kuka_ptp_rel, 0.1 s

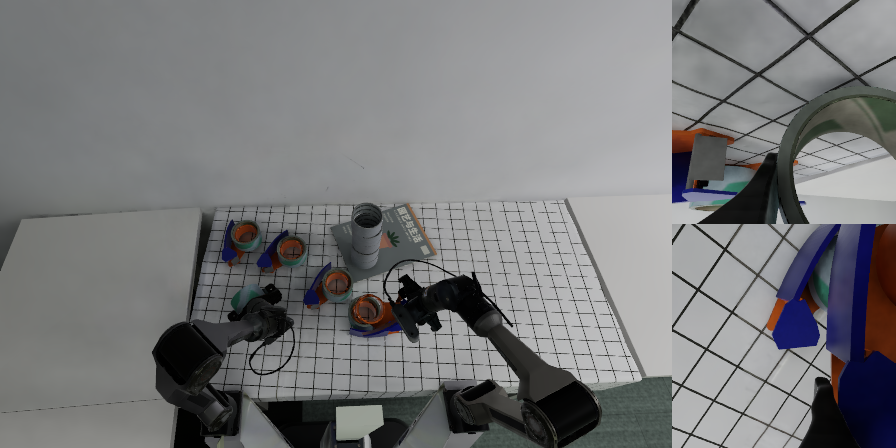R joints 21 72 -45 14 51 -110, 216 -160 157, 20 29 -94, 78 53 33, 42. L joints -43 94 -32 61 45 50, 264 251 60, 47 41 -78, -63 77 2, 90. Camera -95 20 1066, 52 -1 -85, -1 -100 0

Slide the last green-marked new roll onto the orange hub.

R: GRIP(0.0)
L: PTP_REL {A1 -0.75, A2 -4.01, A3 -1.74, A4 -5.29, A5 1.26, A6 5.38}
L: GRIP(49.4)
